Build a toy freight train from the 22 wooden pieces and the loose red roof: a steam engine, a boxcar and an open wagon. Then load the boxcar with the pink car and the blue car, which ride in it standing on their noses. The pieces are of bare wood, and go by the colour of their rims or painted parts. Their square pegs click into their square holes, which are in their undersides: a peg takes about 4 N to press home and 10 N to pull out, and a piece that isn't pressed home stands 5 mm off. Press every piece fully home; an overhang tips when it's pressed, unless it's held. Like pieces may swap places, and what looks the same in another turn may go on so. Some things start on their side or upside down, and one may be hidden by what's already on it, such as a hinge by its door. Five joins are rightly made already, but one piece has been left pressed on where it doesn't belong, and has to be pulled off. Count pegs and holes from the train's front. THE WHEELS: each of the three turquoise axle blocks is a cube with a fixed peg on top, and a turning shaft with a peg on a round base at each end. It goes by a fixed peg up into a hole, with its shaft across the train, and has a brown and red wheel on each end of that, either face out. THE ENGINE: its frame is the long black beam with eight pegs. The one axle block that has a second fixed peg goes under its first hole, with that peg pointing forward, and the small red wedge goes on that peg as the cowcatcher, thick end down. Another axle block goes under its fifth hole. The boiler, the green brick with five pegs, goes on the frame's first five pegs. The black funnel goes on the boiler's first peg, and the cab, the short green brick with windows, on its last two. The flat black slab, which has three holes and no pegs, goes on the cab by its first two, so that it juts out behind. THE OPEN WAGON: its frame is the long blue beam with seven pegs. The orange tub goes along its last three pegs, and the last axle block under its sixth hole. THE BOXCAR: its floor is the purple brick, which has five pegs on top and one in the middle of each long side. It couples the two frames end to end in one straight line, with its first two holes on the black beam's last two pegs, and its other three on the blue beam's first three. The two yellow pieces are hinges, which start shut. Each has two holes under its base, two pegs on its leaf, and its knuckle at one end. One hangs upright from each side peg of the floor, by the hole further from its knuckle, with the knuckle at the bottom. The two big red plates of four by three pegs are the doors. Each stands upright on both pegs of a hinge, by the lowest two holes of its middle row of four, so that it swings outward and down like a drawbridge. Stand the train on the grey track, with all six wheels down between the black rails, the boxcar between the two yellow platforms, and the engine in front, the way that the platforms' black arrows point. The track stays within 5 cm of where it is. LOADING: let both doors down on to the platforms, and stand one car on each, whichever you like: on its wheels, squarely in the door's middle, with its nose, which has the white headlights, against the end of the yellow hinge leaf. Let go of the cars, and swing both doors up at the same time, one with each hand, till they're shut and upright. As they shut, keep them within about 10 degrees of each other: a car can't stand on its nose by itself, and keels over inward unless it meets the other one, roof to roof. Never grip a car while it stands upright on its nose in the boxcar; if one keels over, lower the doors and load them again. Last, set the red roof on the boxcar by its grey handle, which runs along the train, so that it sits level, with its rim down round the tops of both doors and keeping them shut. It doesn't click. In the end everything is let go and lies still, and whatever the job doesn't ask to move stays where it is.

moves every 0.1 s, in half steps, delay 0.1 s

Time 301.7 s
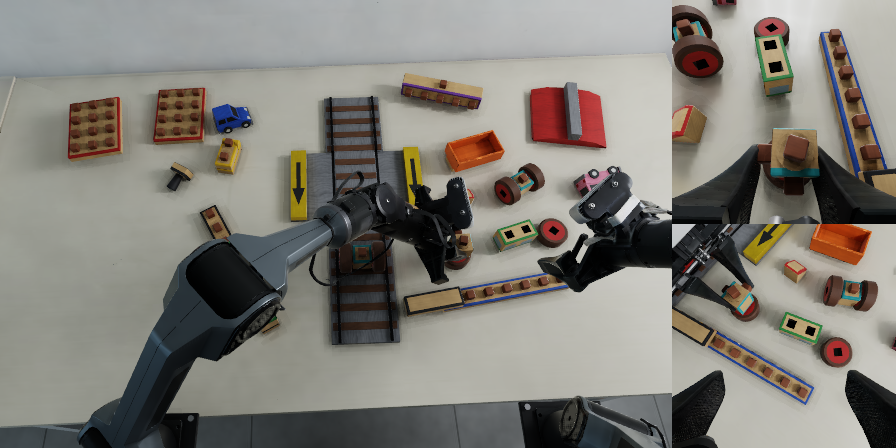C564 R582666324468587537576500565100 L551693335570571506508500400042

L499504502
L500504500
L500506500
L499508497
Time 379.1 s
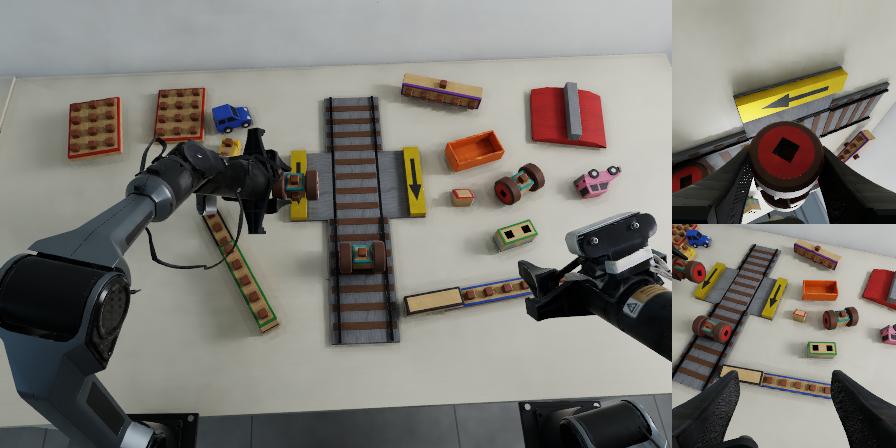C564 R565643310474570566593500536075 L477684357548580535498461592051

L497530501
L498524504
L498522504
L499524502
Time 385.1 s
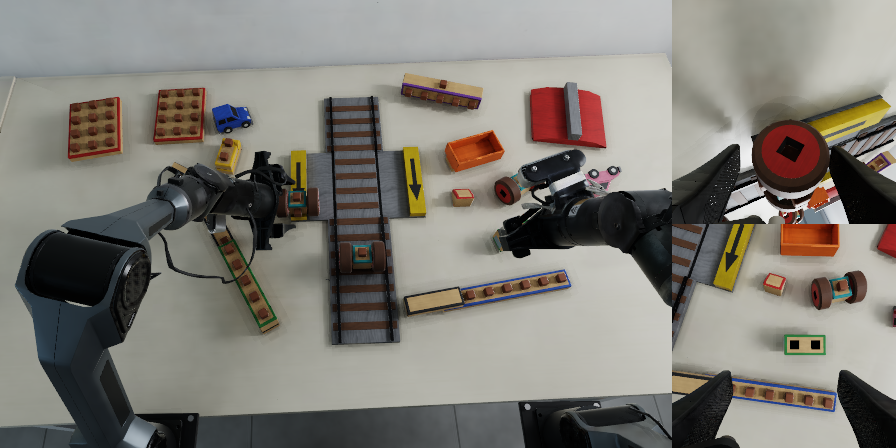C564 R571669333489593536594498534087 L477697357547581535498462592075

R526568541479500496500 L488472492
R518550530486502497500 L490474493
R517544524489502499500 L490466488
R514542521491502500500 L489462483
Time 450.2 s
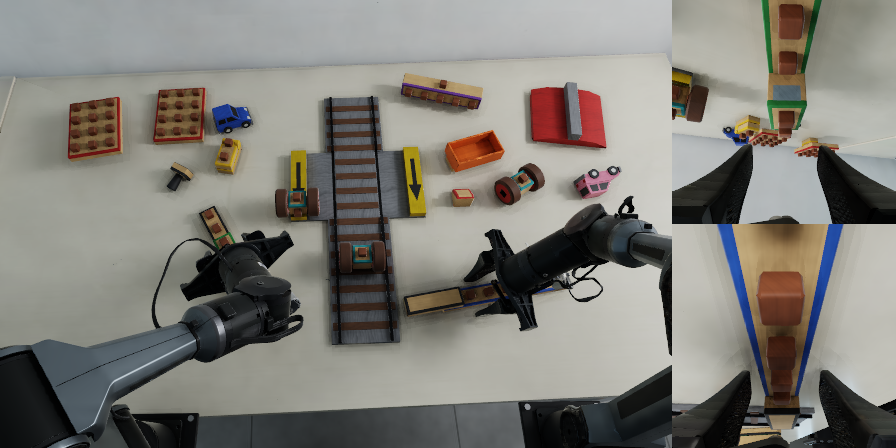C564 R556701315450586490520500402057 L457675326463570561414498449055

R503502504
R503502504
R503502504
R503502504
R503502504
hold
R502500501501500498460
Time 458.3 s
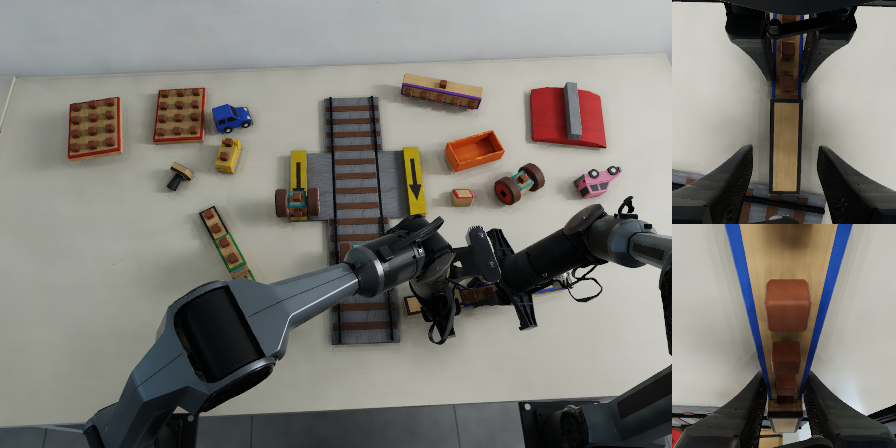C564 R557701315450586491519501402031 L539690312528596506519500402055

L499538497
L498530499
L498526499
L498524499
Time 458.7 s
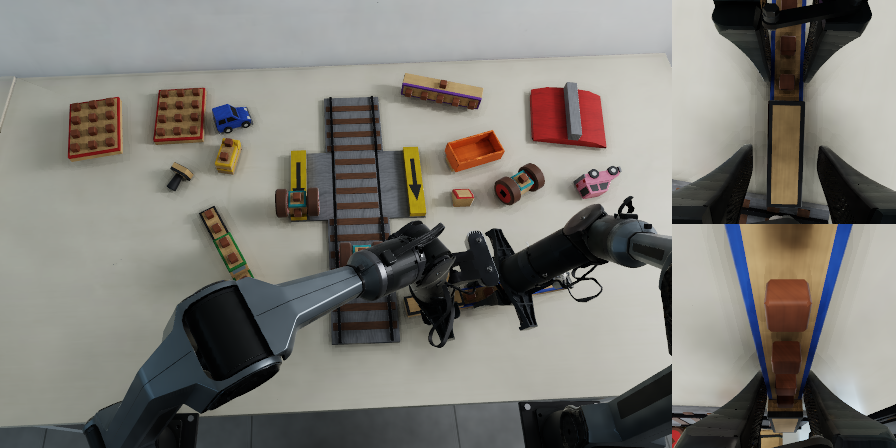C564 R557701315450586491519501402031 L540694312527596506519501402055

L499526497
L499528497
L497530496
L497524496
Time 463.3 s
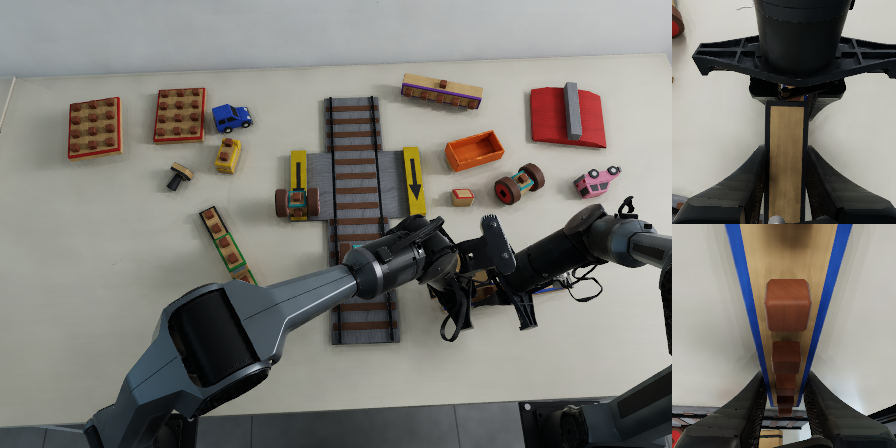C564 R557701315450586491519501402031 L547684315541590513520505402031

R499502497498500499490 L471536487493500519490
R499502497 L475528492494500515490
L476524494494500512490
L479520496494500511490
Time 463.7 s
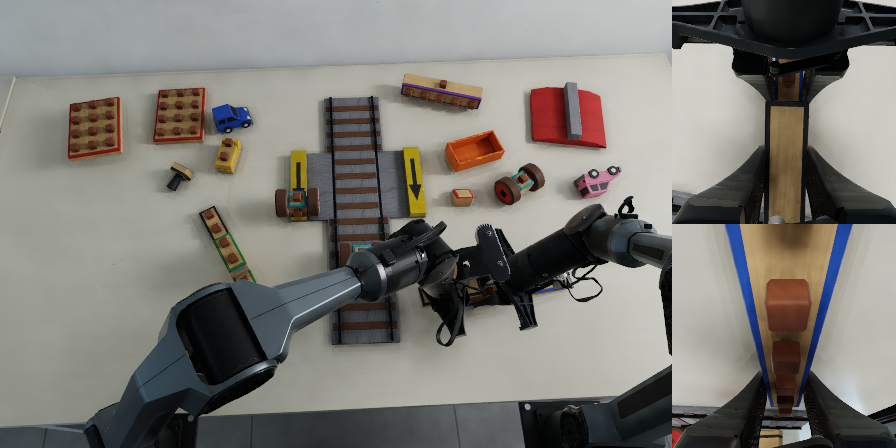C564 R557701315450586491519501402031 L544689313534594509519502402031

L479518498496500512490
L479518498496500512490
L479516498496500512490
L479516498497500510490
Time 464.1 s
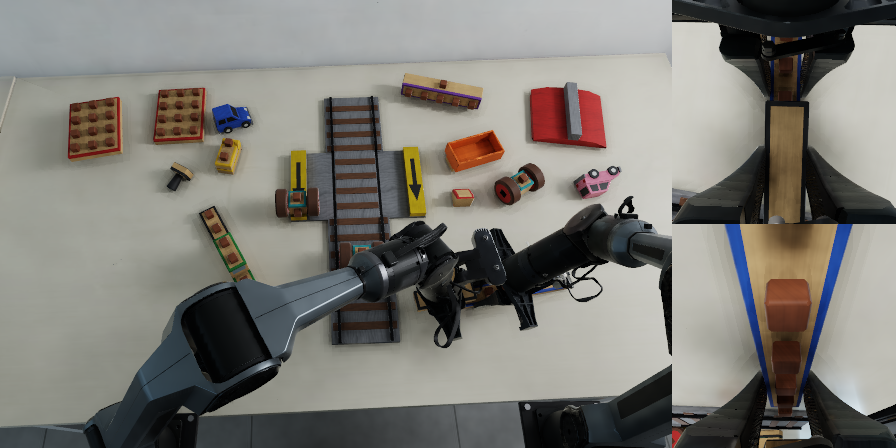C564 R557701315450586491519501402031 L542692312531595507518501402031

L480514499497500510490
L484510501498500508490
L486506502499500506490
L489502503
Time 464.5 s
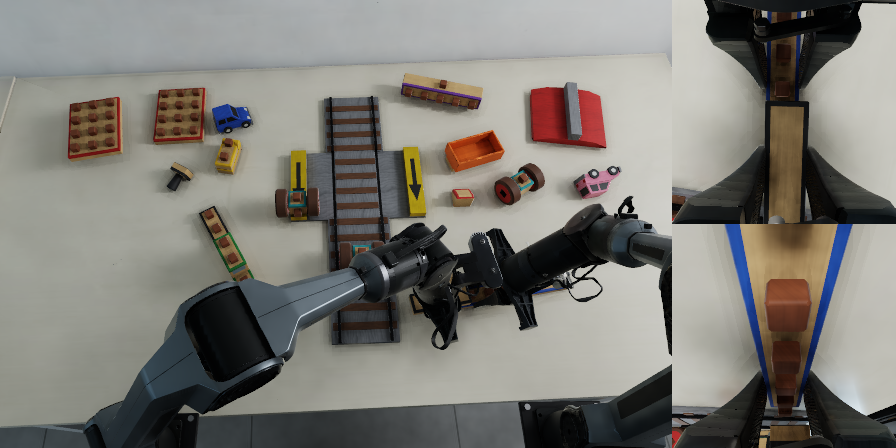C564 R557701315450586491519500402031 L541693311529596505518500402031

L489500503
L489500503
L489500503
L489500503
L489500503
L491500504
L495500502
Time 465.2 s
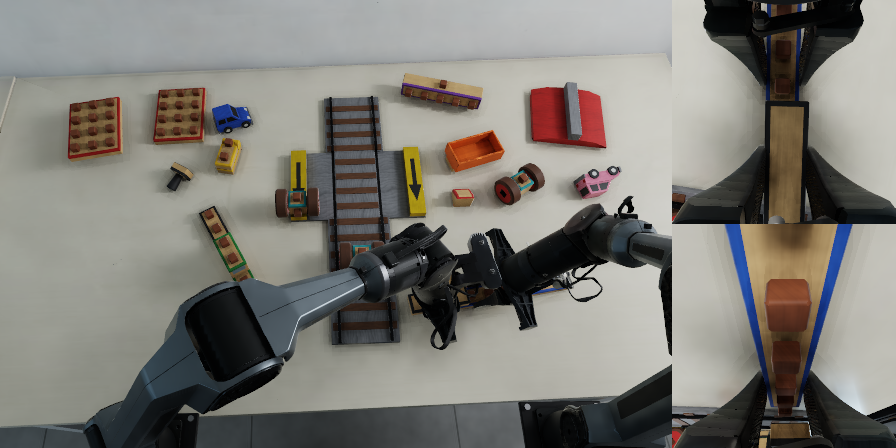C564 R557701315450586491519500402031 L540694311527596505518501402031

hold
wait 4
L493470505499500497490
R503504499 L484442510497500494490
R503504499 L482422513497502492490
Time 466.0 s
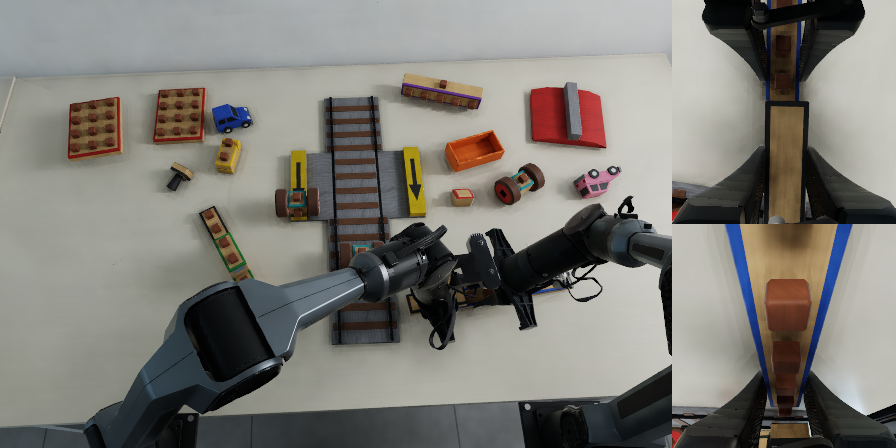C564 R557701315450586491519500402031 L539691311526596505518500402031

R503504499 L469418520495502484490
R502504501 L460422525494504477490
R502504501 L453430525495504475490
R505470498508494497490 L441426528496504469490
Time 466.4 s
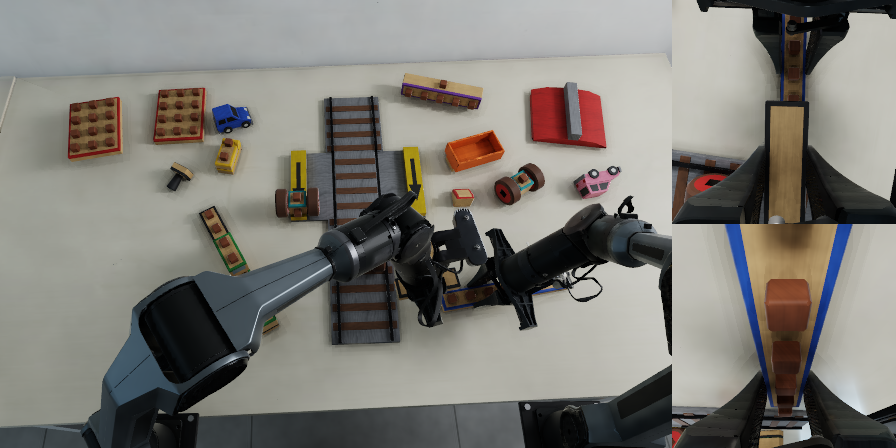C564 R557701315451586491519500402031 L530678316536593501517494402031

R508436497512488495490 L433416530500504462490
R512436495519480494490 L435414530505502460490
R512450495521476495490 L444418530511500461490
R512468499522474496490 L453428525513498466490
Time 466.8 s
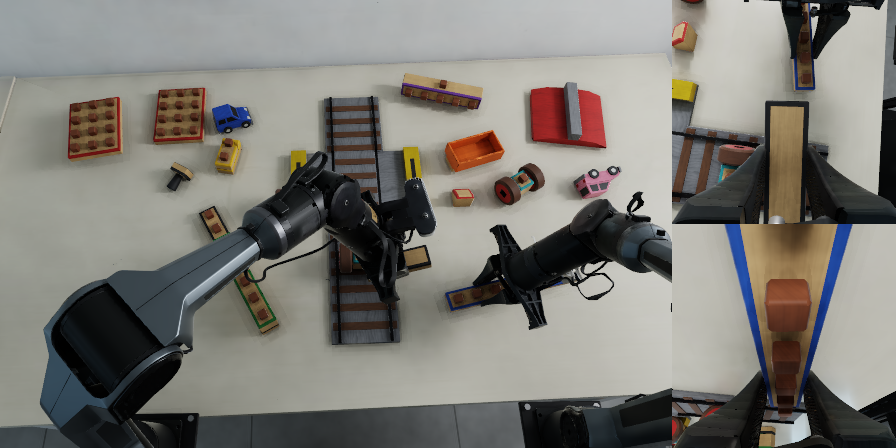C564 R559694315455589494528507404031 L519666319553585501515491401031

R514474498526468493490 L452432523515496467490
R515476497527464491490 L450432524517494466490
R512482495522472493490 L466448518516496474490
R513484496522470493490 L473456518515496479490
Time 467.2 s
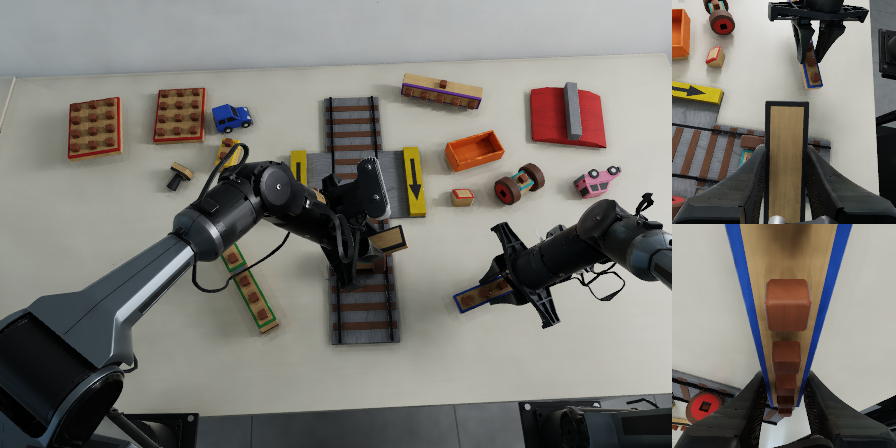C564 R561692314460592497543516411031 L510657322565576507516496401031

R517484498525466490490 L474460516515494481490
R521482499529460488490 L482470513510494485490
R522482500530456486490 L493478514508496488490
R524484501530456486490 L501486512505498494490
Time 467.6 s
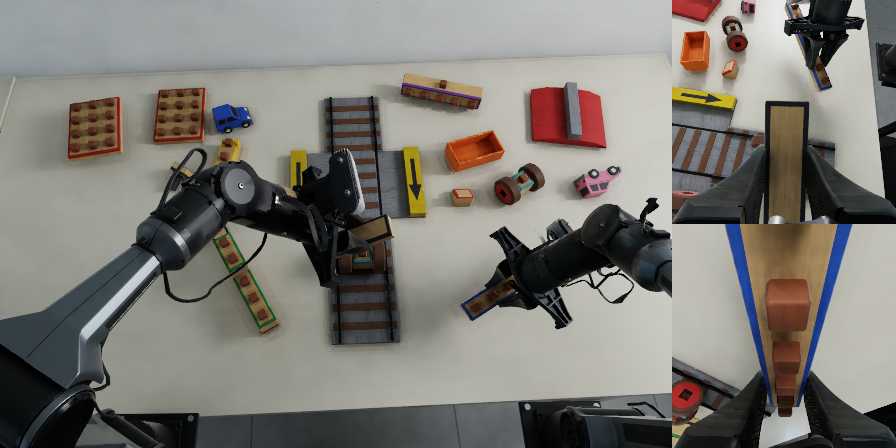C564 R563690313466594500561523424031 L508654322569572510517498401031

R525484504528456485490 L503490508505498496490
R524484506529456483490 L503490508505496496490
R524484506529456483490 L503490508505496496490
R524484506527456482490 L503490508505498496490
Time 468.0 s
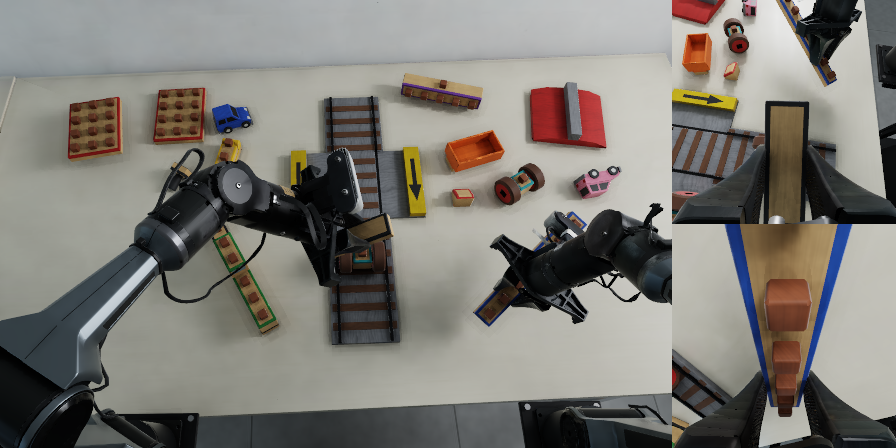C564 R567689312473596505579525444031 L507654322569572511517499401031

R524484506527454482490 L503490508505498496490
R523482507525454482490 L503490508505498496490
R525482508524454483490 L503490508503498495490
R524484510523454482490 L503490508503498495490
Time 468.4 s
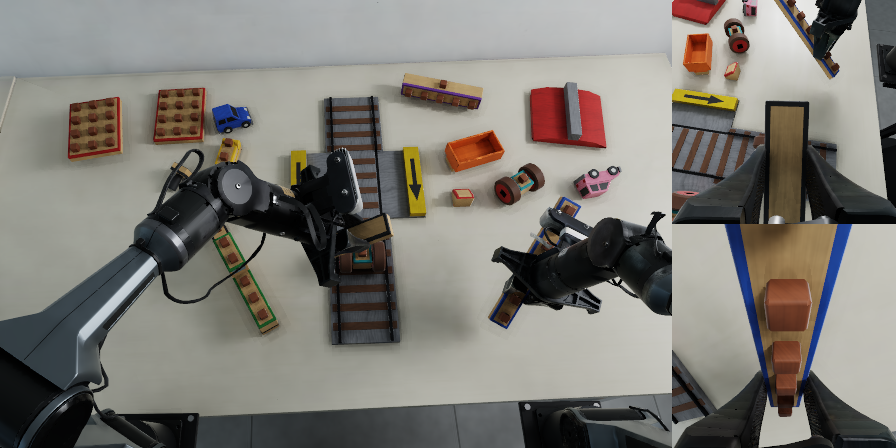C564 R570687313480598509592522467031 L507654322569572511517499401031

R524484510524454481490 L503490508503498495490
R525484513522454480490 L503490508
R525482513522454480490 L503490508
R525482513520454479490 L503490508
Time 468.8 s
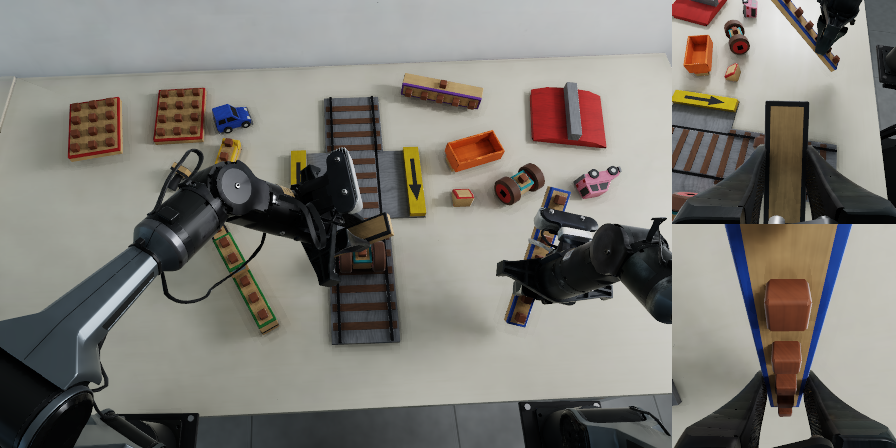C564 R574686313487598514599514493031 L507654322569571511517499401031

R522482514520454479490 L503490508
R522484514520454479490 L503490508
R521484515518454478490 L503490506
R523482516518454478490 L503490506
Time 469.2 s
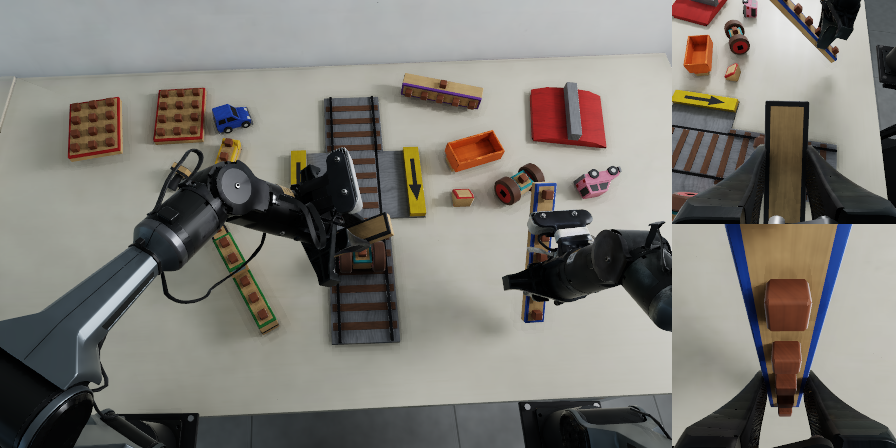C564 R577685314494598518599504515031 L508654322569571511517499401031

R523482516515454479490 L502492505
R522482518514452478490 L501492507
R520482517514452478490 L501492507
R521480520515454476490 L502492505
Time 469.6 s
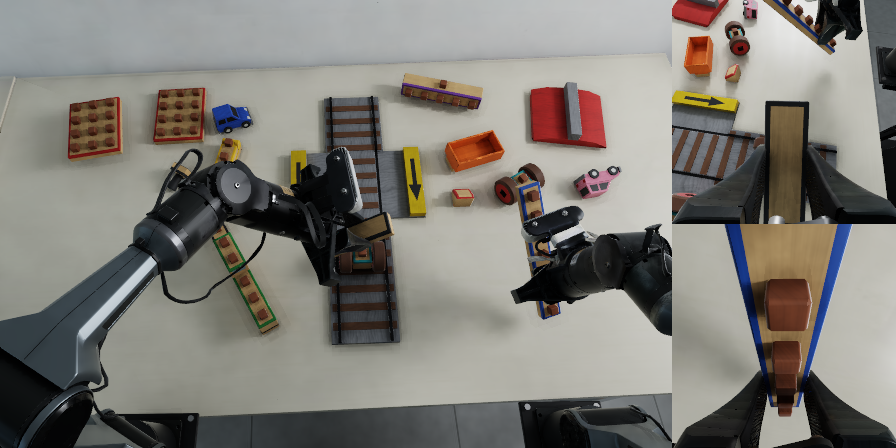C564 R581684316501598522590490541031 L508654323569571511517499401031

R520480522515454476490 L502492505
R520482522513454475490 L502492505
R519482521510454476490 L502492505
R518482523508454475490 L502492505
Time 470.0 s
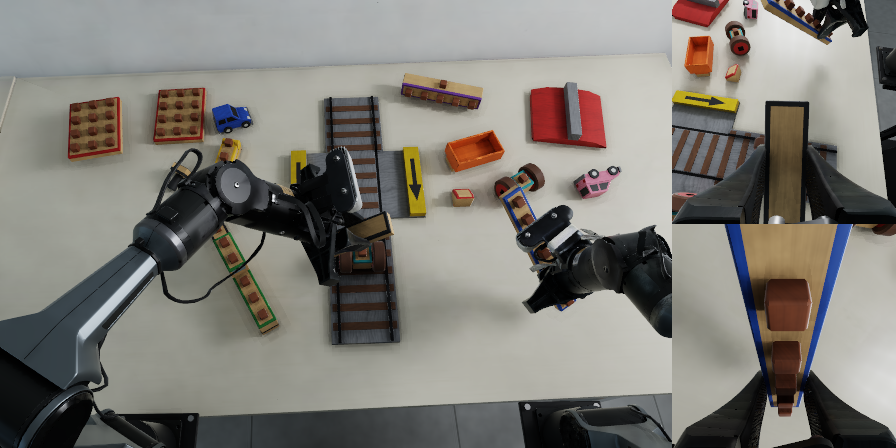C564 R584683317508596525575478562031 L508654323570571511517499401031

R518482523508454475490 L502494505
R517482524508454475490 L502494505
R516482526506454476490 L502494505
R515482528506454476490 L501496503
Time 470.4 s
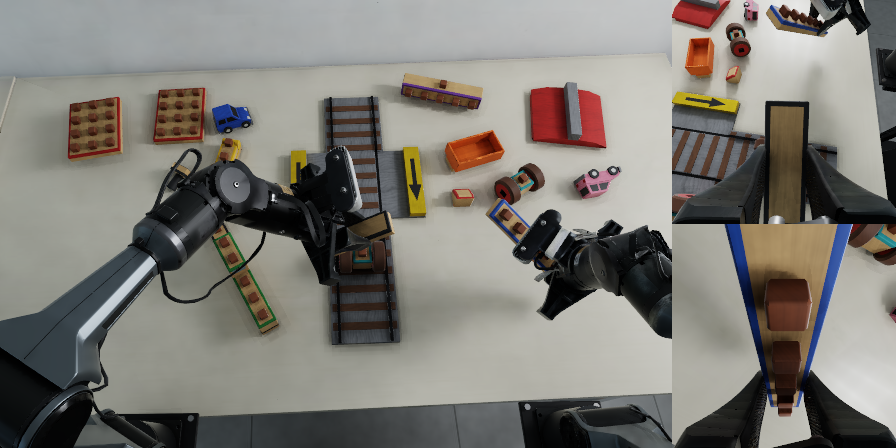C564 R586682319513595528557469576031 L508654323570571511517499401031

R515484528504454475490 L500496504
R514484530504454475490 L500496504
R513484531502454474490 L501496503
R512484533502454474490 L501496503
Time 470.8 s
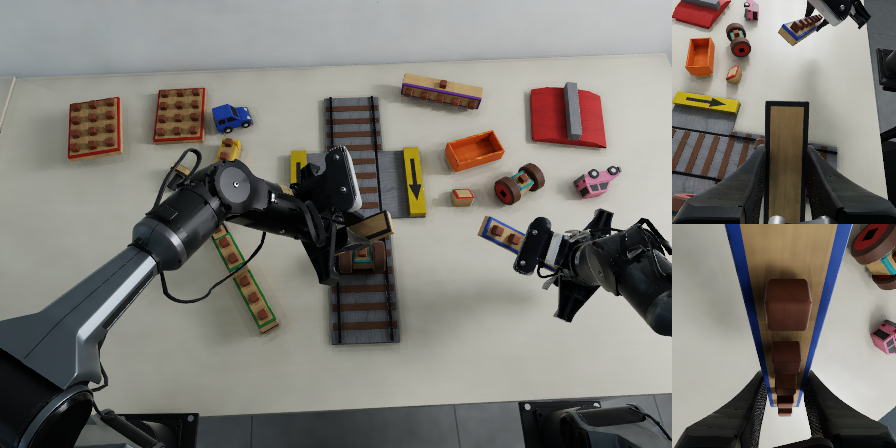C564 R588681321519593531533465588031 L508653323570571511517499401031

R512486533500454473490 L501496503
R510486532499454475490 L501496503
R510488532499456475490 L501496503
R510488532498456474490 L501496503
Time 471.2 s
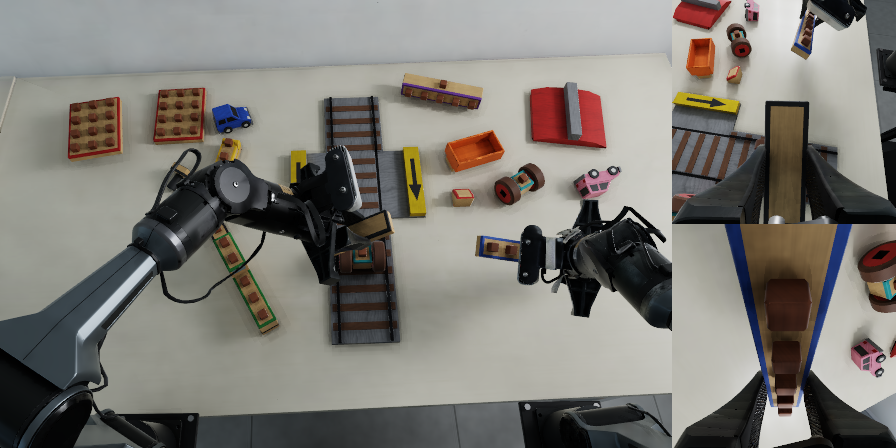C564 R590681325524591533505465593031 L508653323570570512517499401031

R509490534498456474490
R508492533495454475490
R508492533495454475490
R507494535493456474490
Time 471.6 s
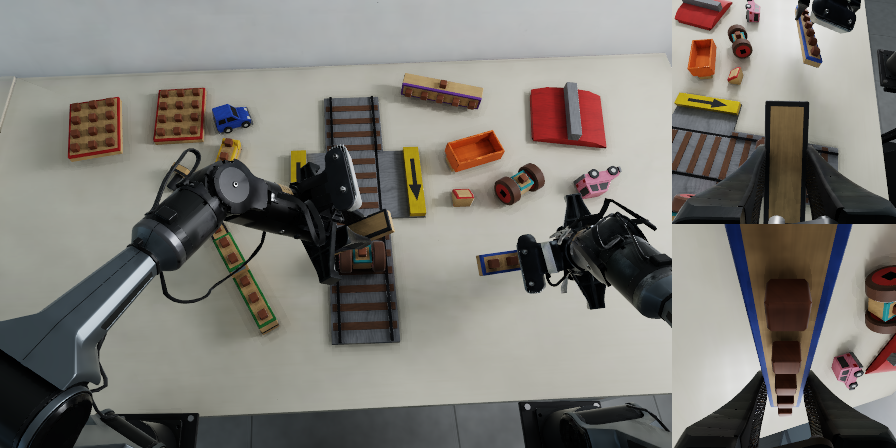C564 R592682328528590535478471593031 L508653323570570512517499402031

R507496535493456474490
R507496535492456476490
R505498534492456476490
R504500536490456475490
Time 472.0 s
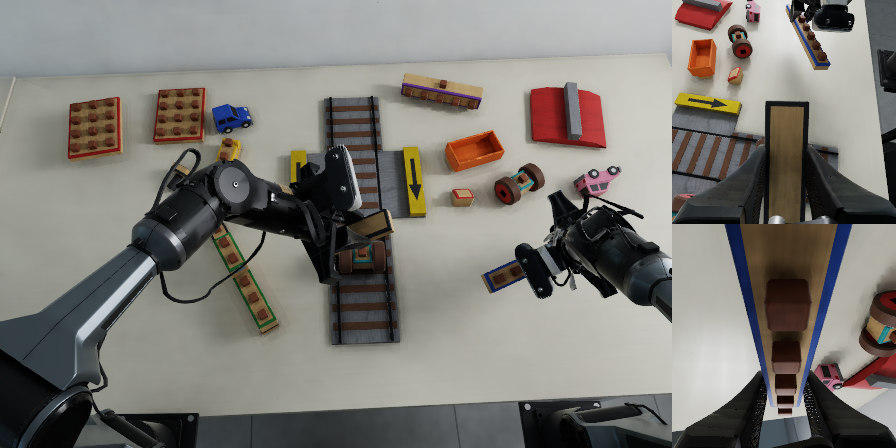C564 R593683332532588536454482587031 L508653323570570512517499402031

R504504536490458475490
R502516535488458476490
R502526535485458477490
R500538527490470484490
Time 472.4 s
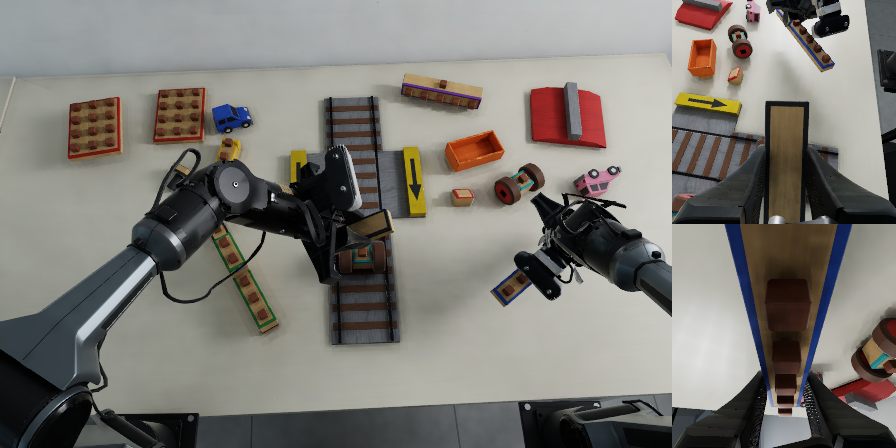C564 R594688336536587535432498573031 L508653323570570512517499402031

R499542520496482491490
R501542512502492496490
R502538505
R501530503
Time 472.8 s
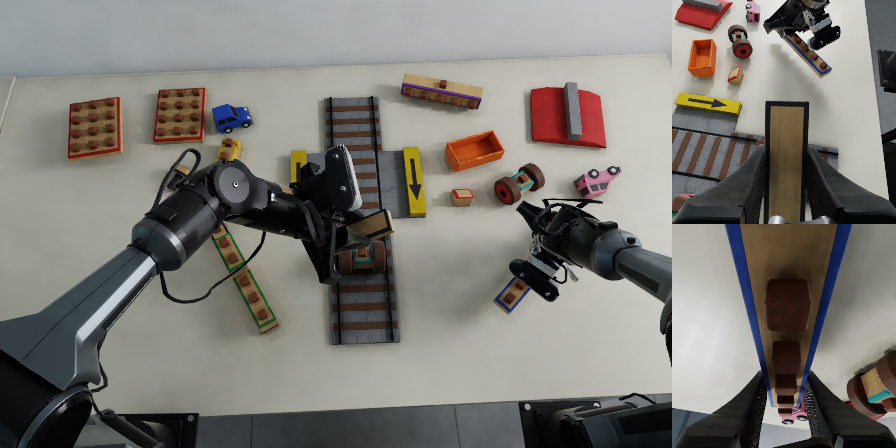C564 R593695338536586536428501569031 L508653323570570512517499402031

R501524503
R502518501
R504516502
R502516501
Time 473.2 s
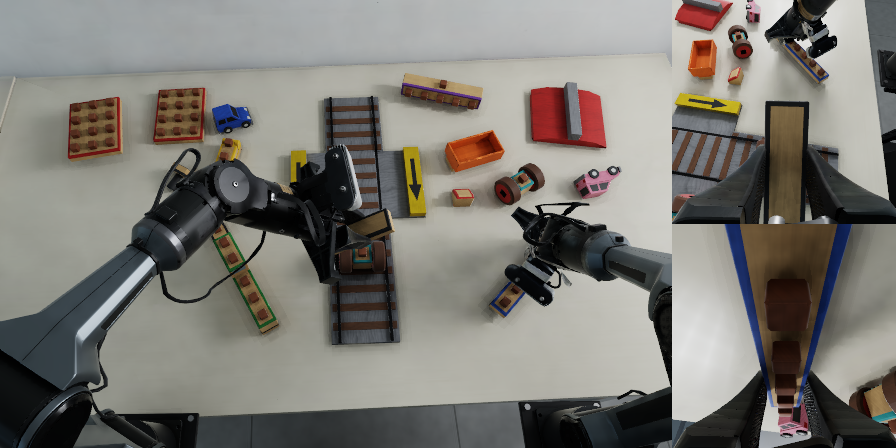C564 R593699338535586537428500569031 L508653323570570512517499402031

R502516501
R502514501
R502508501
R504502502
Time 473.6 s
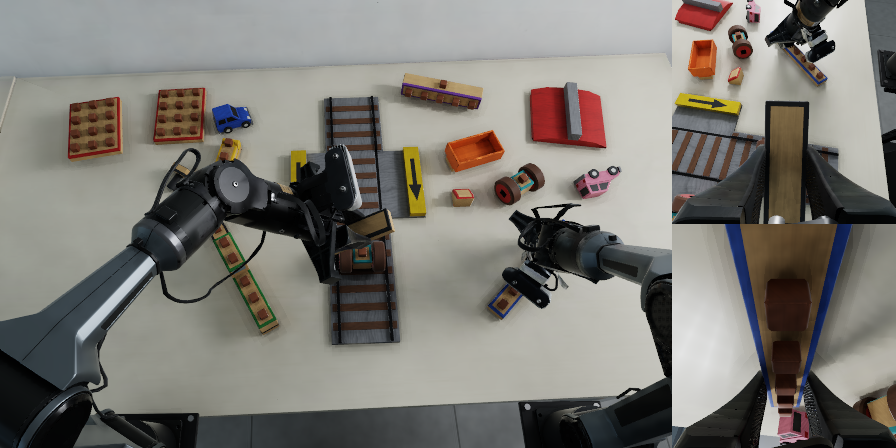C564 R593701338536586537428500569031 L508653323570570512517499402031

hold
hold
hold
hold
R503502499497500501525 L487512503490488506490
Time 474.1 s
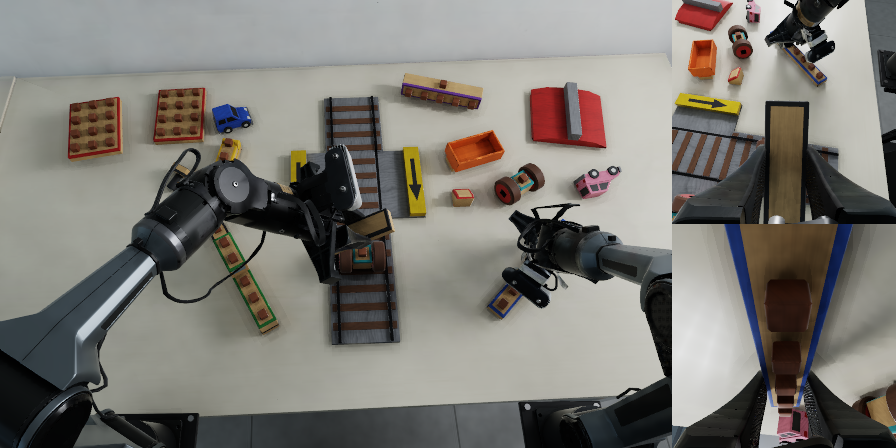C564 R593701338536586537428500569031 L508653323570570512517499402031

R503502499497500501525 L473524504480478512490
R503502499497502501521 L463532506472468515490
R506498501 L456536507471464517490
R505496503 L453536505470462518490
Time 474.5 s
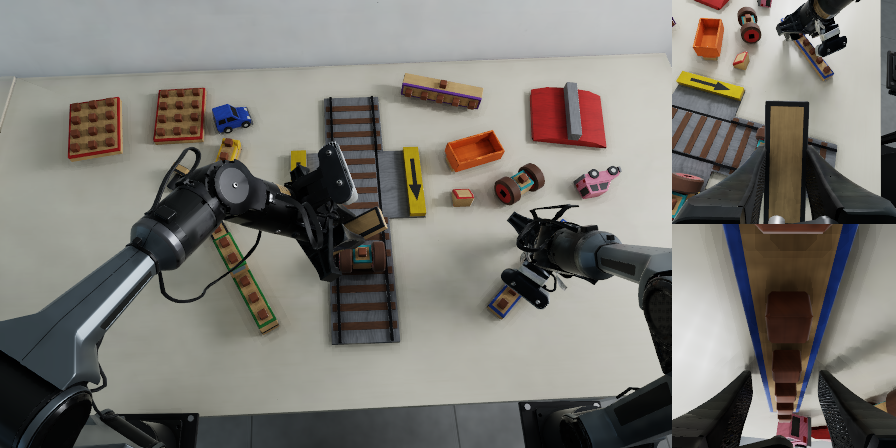C564 R592702337535587536427500569055 L504656325565575514532490406031

R505494503 L452538502470462518490
R500466500504502500500 L455536499474466516490
R493436496 L459532497477472515490
R488412494505502503500 L462530496477474513490
